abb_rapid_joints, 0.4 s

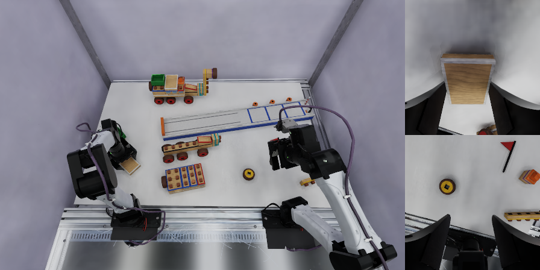R joints 17 47 58 -67 1 0, 177 -255 198, 56 15 -82, 27 -96 2, 66. L joints 19 92 50 -40 -5 -31, 244 383 17, 11 13 -99, 77 -64 0, 63. Camera -173 15 960, 51 2 -86, 1 -100 -2
T_ROB_R: MoveAbsJ [16.6,47.0,58.2,-66.6,1.1,-0.1], vmax, fine, tool0;
T_ROB_R: g_MoveTo 65.7;
T_ROB_L: MoveAbsJ [18.7,91.6,49.7,-40.2,-5.2,-30.5], vmax, fine, tool0;
T_ROB_L: g_MoveTo 63.4;

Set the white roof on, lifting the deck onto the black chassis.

T_ROB_R: g_MoveTo 66.5;
T_ROB_L: MoveAbsJ [11.4,86.6,59.9,-60.1,-5.4,-35.5], vmax, fine, tool0;
T_ROB_L: g_MoveTo 22.4;
